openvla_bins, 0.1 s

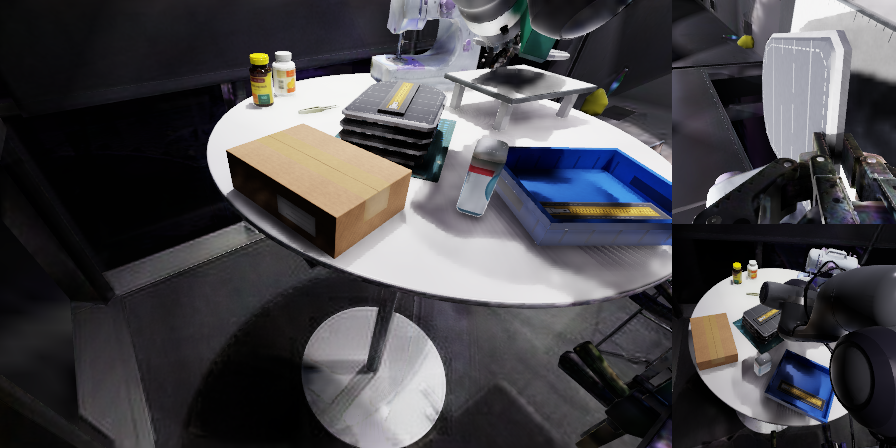R 340 -345 629, 57 -8 82, -34 88 33, 16. Camera 273, 4 -78 -63

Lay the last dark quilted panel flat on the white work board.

129 131 132 128 130 129 0
